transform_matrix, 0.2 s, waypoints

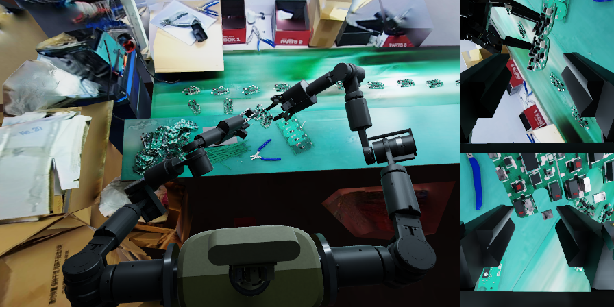R 611 -173 145, 9 54 -84, 74 53 42, 38. L 546 -70 219, 56 -61 -57, -29 50 -82, 47. Camera -8 44 1184, 40 -3 -92, -6 -100 0
right matrix: -0.671 0.737 0.086 0.611 0.652 0.530 0.543 -0.173 0.354 0.420 -0.835 0.145; gripper: 0.038
left matrix: -0.778 -0.291 0.557 0.546 -0.620 0.497 -0.607 -0.070 -0.101 -0.818 -0.567 0.219; gripper: 0.047

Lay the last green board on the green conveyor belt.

right gripper: 0.032
left matrix: -0.768 -0.300 0.566 0.549 -0.632 0.495 -0.596 -0.067 -0.101 -0.815 -0.570 0.217; gripper: 0.049
